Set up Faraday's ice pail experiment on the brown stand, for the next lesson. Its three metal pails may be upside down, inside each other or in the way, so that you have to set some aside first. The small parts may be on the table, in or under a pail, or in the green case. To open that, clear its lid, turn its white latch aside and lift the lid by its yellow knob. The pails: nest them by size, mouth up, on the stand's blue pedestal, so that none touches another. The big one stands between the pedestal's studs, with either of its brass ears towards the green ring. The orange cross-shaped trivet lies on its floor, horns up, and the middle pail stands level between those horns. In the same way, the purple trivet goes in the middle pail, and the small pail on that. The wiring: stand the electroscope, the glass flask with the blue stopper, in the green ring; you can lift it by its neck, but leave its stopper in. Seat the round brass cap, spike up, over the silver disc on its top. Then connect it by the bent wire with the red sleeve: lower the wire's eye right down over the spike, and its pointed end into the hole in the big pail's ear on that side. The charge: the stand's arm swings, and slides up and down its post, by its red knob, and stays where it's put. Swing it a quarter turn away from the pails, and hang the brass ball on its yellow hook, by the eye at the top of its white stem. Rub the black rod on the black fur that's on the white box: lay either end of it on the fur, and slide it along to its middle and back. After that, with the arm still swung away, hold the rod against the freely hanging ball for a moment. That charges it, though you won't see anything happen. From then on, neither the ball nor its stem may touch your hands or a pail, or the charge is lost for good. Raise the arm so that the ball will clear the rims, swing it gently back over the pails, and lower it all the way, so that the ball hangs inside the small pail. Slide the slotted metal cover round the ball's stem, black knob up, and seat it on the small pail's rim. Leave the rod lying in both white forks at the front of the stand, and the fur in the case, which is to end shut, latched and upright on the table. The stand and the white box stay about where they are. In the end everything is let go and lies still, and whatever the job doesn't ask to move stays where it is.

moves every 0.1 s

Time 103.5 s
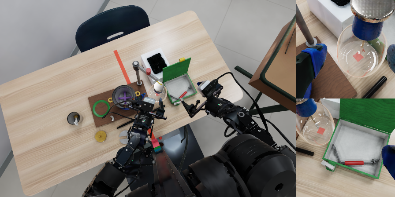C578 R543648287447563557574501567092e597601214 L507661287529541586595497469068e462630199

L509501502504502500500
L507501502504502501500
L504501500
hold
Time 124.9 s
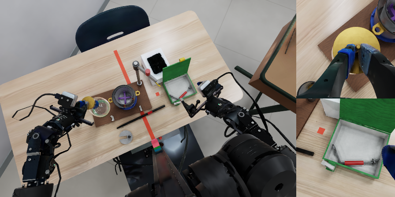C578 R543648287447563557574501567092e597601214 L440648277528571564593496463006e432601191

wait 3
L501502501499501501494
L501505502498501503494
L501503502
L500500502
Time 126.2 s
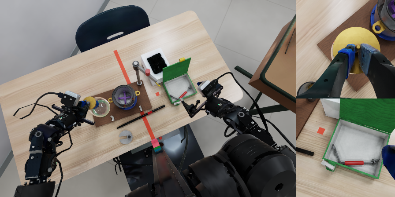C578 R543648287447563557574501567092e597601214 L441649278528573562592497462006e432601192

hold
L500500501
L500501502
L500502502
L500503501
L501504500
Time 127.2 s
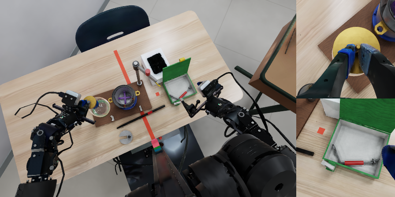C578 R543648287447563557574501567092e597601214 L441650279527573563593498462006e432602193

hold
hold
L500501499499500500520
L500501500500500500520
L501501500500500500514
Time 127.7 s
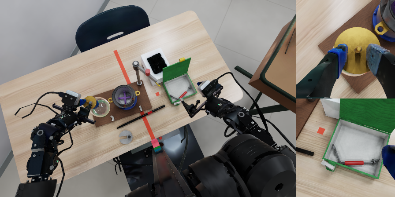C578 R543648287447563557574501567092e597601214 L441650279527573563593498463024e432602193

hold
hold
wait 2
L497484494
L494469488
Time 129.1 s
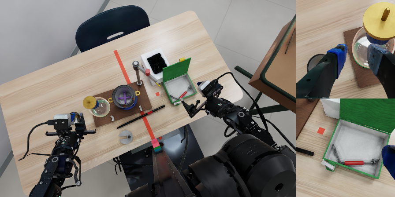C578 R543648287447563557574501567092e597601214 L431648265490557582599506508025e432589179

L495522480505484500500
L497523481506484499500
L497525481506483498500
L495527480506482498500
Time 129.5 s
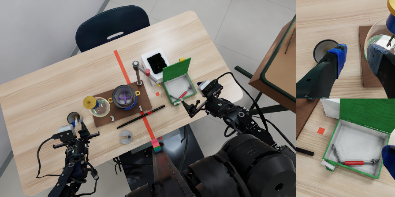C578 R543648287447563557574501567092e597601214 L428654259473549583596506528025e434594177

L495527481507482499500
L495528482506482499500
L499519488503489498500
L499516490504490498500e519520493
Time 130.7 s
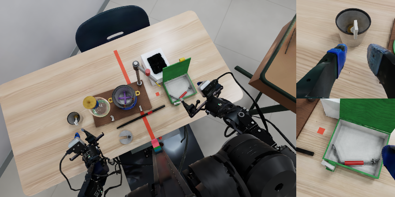C578 R543648287447563557574501567092e597601214 L423672249441536572577499563025e450615174

L494504501502496501500
L495504501503496500500e510509502
L497502501502498500500e508506500
hold
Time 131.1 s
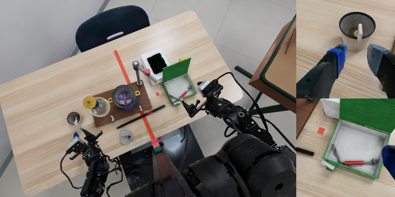C578 R543648287447563557574501567092e597601214 L421672249438533571575497567025e452617175

hold
hold
hold
hold
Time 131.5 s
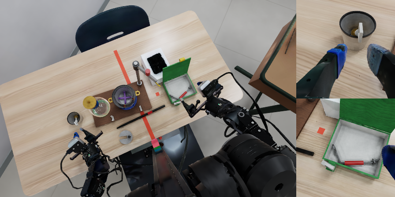C578 R543648287447563557574501567092e597601214 L421673249438533571575497567025e453617175

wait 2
L494503509
L490507518
L488505521
L490503518
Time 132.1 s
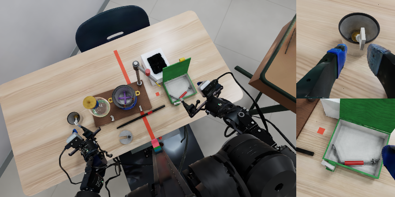C578 R543648287447563557574501567092e597601214 L417676253438534570574498567025e453620180

L493501512
L495501509
L498500506
L500500504
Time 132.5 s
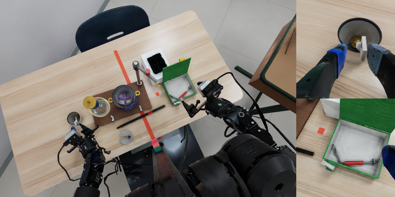C578 R543648287447563557574501567092e597601214 L415676256437534570574498567025e452621182

L501499503500500500475
L501499502500500500475
L500499502501500500488
hold
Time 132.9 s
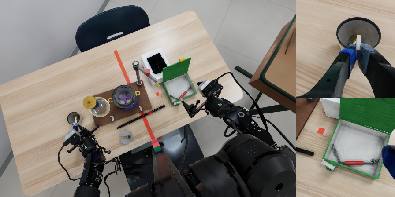C578 R543648287447563557574501567092e597601214 L416676256438534570574497567004e452621182

hold
hold
L503487497
L506474493
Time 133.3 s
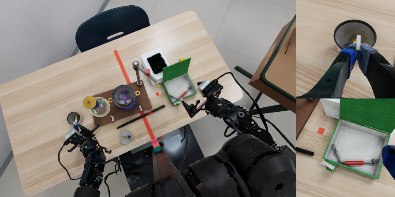C578 R543648287447563557574501567092e597601214 L417673257438534571574497567004e452620181

L508461488
L508456483
L505472488e497483480
L501493493e503494490
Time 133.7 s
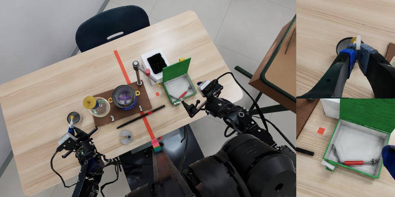C578 R543648287447563557574501567092e597601214 L419659253438533571574497567004e449612173

L500503495
L502502499
hold
hold
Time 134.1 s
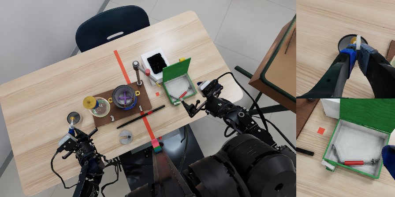C578 R543648287447563557574501567092e597601214 L420660253438534571574497567004e449612172

hold
hold
R492500498503495504487 L511490498497505499497
R483500497505491507487 L523480497495510498497
R484502496505492507493 L524476497495512499497
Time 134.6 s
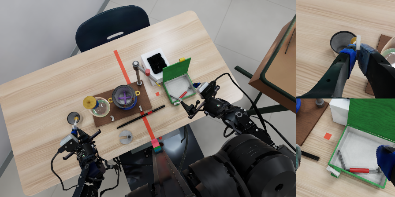C578 R539648286439556556569502573080e597601214 L426656252445538574579497561004e447607170

R483501497506491507485 L524480496494513500497
R481502496506490508486 L527480496494514500497e490474492
R484501497505492507493 L523483497495511499497e494480493
R483501497505491507485 L525486499495512499497
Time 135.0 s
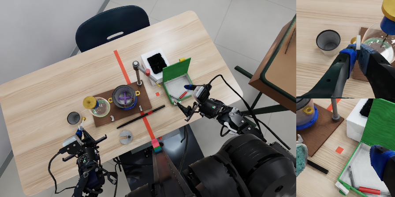C578 R531648284427544552558502581063e596604217 L436648252458544580588499547004e443599168

R479501497507489509485 L531488502494515499497
R485501498505492507493 L524489503496512500497
R485502497505492507486 L525492504497512501497e498496500
R480501496507489509486 L531494507496515501497e500501500
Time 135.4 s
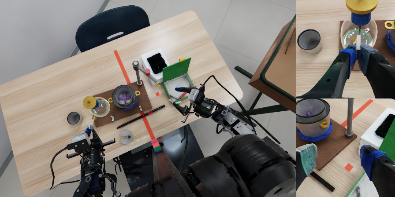C578 R524648283415530544546500589042e594609220 L447645253474549583596502529004e440594169

R485502497504492506492 L524494506498511499497
R485501498505493506491 L524495509499511499497
R479500496507490509492e495510520 L530497512498514500497
R484501497504492507500e498506520 L524495512500511500497e506514501
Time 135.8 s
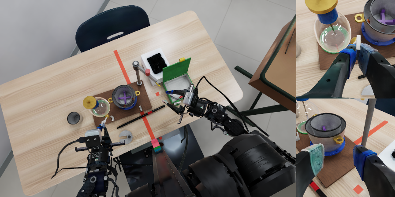C578 R517648281408517534534498594030e592613226 L459645256490554584599502511004e440596170

R486502498505492506500 L523494514501511500497e508518501
R481500497508490509500 L529497514499513499497
R484501498505492507500 L524497512500510499497
R494502500501497502500e499501512 L523494515501510500497
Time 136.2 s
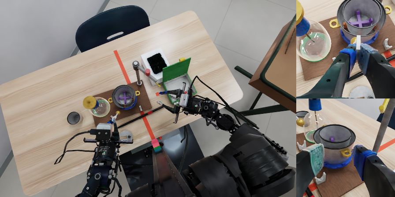C578 R511648280403507525524493597030e589617231 L469645260504556583600501494004e442603172

Re504496509 L530496516499514500497
L524495514500511499497
L523494517499509500497
L528497519495512502497
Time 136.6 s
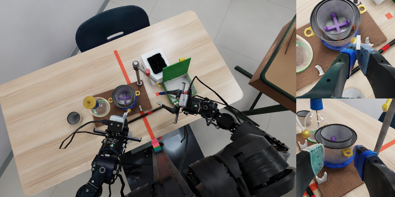C578 R511648280403507524524493597030e590616233 L478645264516560578598501480004e443609177

L525494519498510500497
L522492523497508501497
Re503497506 L526497523492510503497
Re503496507 L521492522496508501497
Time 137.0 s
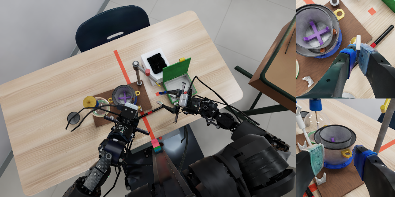C578 R511648280403507524524493597030e590615234 L489646271526570567593500464004e447620192

L518490523497506501497
L517496519493506503497
L519495519493506502497
L514494515497504501497
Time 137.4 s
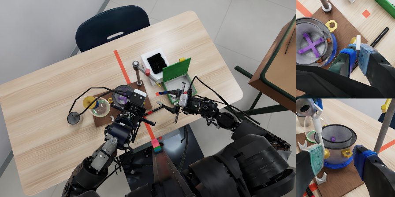C578 R511648280403507524524493597030e590615235 L494646276526577558591500459004e450624205

L511495512497503501497
L509498509495503501497
L509497510496503501497
L508497508497503501497
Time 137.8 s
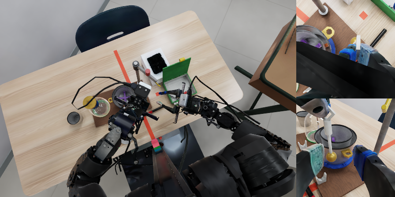C578 R511648280403507524524493597030e590615235 L497645281527581552590499456004e453624214

L508498507497503501497
L507498506497502501497e497491519
L507498507497502501497e495489520
Re502497505 L503498507498502502497
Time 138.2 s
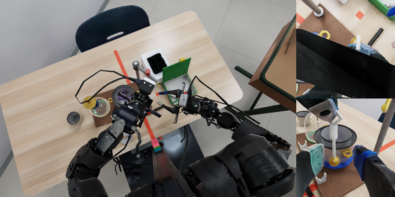C578 R511648280403507524524493597030e591615235 L500645283527584548588499453004e452622220

Re502498505 L501498505
L502499501
hold
hold
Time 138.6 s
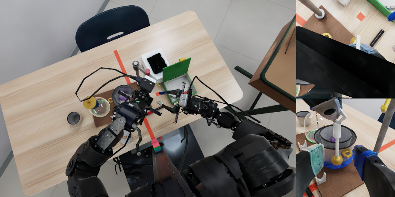C578 R511648280403507524524493597030e591614236 L500645283526584547588499452004e452621221

hold
hold
R491501501498500501500
R483502501497500502500
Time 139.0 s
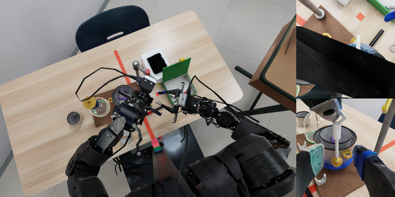C578 R510648280403507524524493597030e590615236 L500645283527584547588499452004e452621222

R482501501496501502500
R490501501
R492500501
R491500502
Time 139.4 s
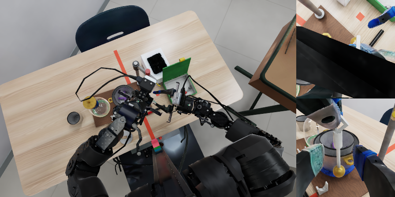C578 R504649281403506525525497597030e587618236 L500645283527584547588499452004e452621222

R491501501
R492501502
R493501501
R493500501
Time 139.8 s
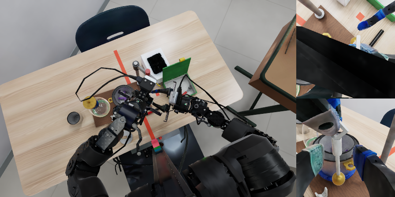C578 R502649282403506525525497597030e585620237 L500645283527584547588499452004e452621222

R493501501
R494501501
R497501500
hold
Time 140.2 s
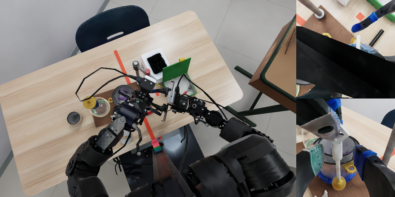C578 R500649282403505525525497597030e584621237 L500645283527584547588499452004e452621222

R499501500500500500469
R499501500500500500469
R499500500500500500484e502498504
R500500501500500500490e502498504
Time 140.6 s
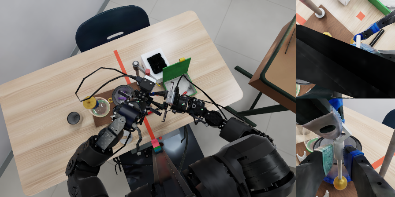C578 R499649282403506525525498597010e584621238 L500645283526584547588499453004e452621222

R500499500500499500490
R500499501500500500490
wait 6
L500500500500500500514
L500500500500500500512
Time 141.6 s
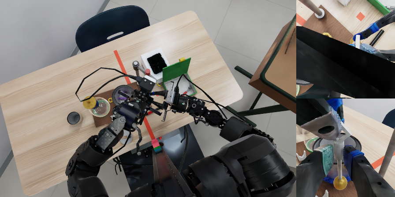C578 R500649282403506525524498597010e584620238 L500645284526584547588499453006e452621222

L499500500500500500508
hold
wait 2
L493488493
L487476485500499500500
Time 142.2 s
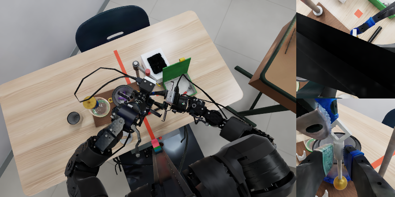C578 R500649282403506525525498597010e584620238 L499642281527585546588498452014e451620221

L484472485
L476490486501495501536e473483487
L470506486501493501536e469483474
L462515483500492503522
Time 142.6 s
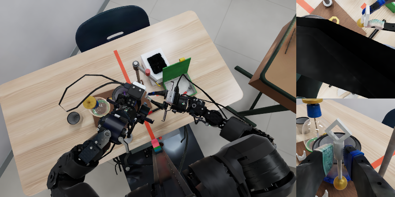C578 R500649282403506525525498597010e585620238 L491638276525583549590499457048e443615215

R510495496500502501490 L463516482499491502534
R521489493499505501490 L465518480498492501530
R525486491499506502490 L466518481498492501517
R523482498500506502490 L465518480498492501500
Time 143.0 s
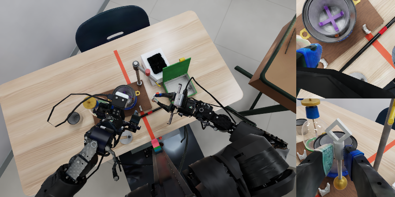C578 R506646280405505530530499595010e590616235 L480643271520583552594499466079e437612202

R521482504499506502490 L466517480499492501500
R521480508500506502490 L465518479498492501500
R512487510500504502490 L465518480498493501500
R504493514500503501490 L463518482498492501500
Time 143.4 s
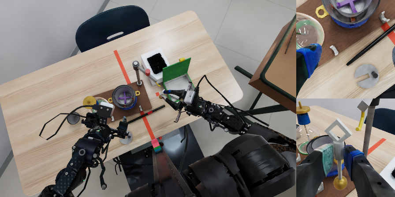C578 R514640283408504538538501592010e595610233 L466649264515582555597498476080e434603188

R501496516500503501490 L463519483497491501500
R501497511 L463518485497492501500
R500499504 L463517487498493501500
L462516489499492502500
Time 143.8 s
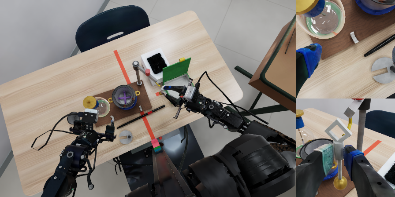C578 R514639286408503540540501592010e594610234 L453655260510582556599498486080e432596182

L462516491499492502500
L463515493499493501500
L462515494499493501500
L462514496499492501500
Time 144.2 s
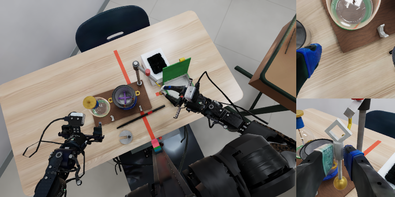C578 R514639286408503540540501592010e594611234 L438661257504583556600499495080e432594181

L462514497500492500500
L463513499501493500500
L464513499500492500500
L467511501501492500500
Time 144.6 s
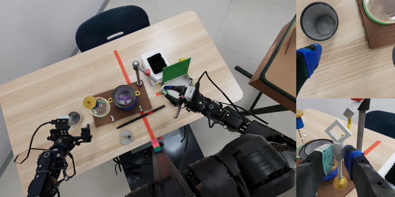C578 R514639287408503540540501592010e594611234 L425667255499584555600499504080e433595181

L472508502502494500500
L478507502501495500500
L488503502
L491503504
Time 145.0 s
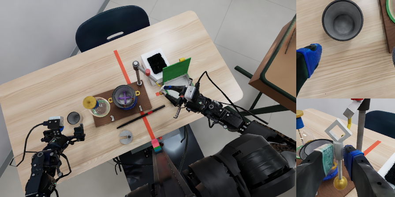C578 R514639287408503540540501592010e594611234 L417670255496583555599498511080e433599183

L491506504501499500500
L489507504
L493505504501498501500
L493504504
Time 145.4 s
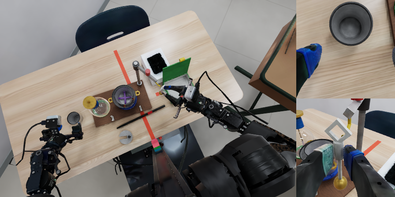C578 R514639287408503540540501592010e594611234 L413672256494583556599498513080e434601185

L494505503
L494505503500499500500
L495504503
L496503502
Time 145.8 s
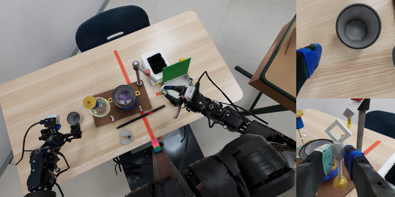C578 R514639287408503540540501592010e594611234 L411674257493583556599498514080e434603186

L498501501
hold
hold
hold
R499502501501501501490
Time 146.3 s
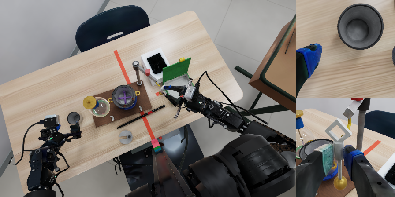C578 R514639287408503540540501592010e594611234 L410674257493583556599498514080e434603186

R497503503502502502490
R496504503
R495505502
R496504503
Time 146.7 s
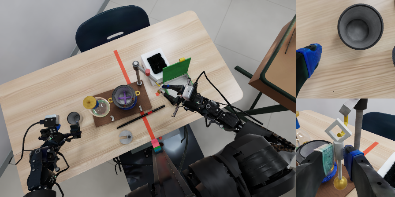C578 R513641288409501542542500591010e592614234 L410674257493583556599499514080e434603187

R496504503
R496505503
R495505503
R495505503
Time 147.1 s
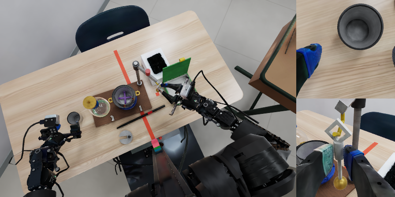C578 R511642290409500542542500591010e590616235 L410674257493583556599499514080e434603187

R495505502
R497504501
R499502499
hold
